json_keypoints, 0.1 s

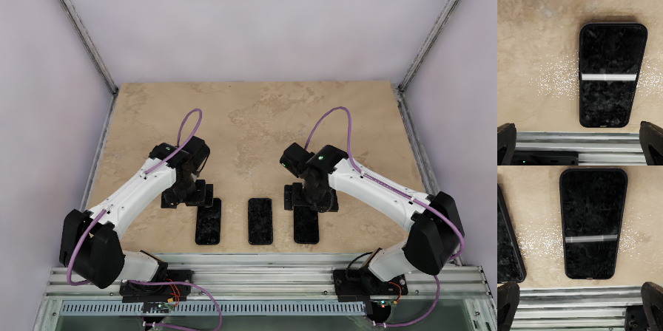R 182 -126 118, -1 0 -100, -5 -100 0, 88. L 195 205 113, -2 0 -100, 3 -100 0, 86. Camera -157 28 950, 50 1 -87, 0 -100 -1
{"right": {"points": [182.9, -126.5, 238.5, 184.8, -72.2, 118.7, 179.4, -179.7, 118.2]}, "left": {"points": [197.6, 204.5, 233.1, 196.9, 151.4, 113.0, 193.7, 257.8, 113.2]}}

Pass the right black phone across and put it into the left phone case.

{"right": {"points": [182.9, -126.5, 238.5, 184.8, -72.2, 118.7, 179.4, -179.8, 118.3]}, "left": {"points": [195.0, 205.6, 240.6, 194.5, 152.6, 120.3, 193.1, 259.9, 120.9]}}
